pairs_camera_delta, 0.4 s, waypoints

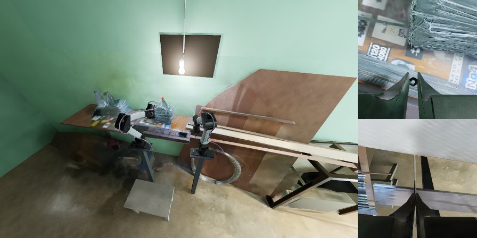R 190 184 1249, 3 54 84, 99 7 -8, 1. L -302 -19 1266, -5 -2 100, 100 -5 5, 11. Camera 934, 0 -77 -63

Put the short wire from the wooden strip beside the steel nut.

R: position x=-1 y=+5 z=-1 rotation rx=-0.7 ry=+0.1 rz=-0.2 grip=-1 | L: position x=+50 y=+22 z=-8 rotation rx=-2.5 ry=+4.1 rz=+4.7 grip=-11
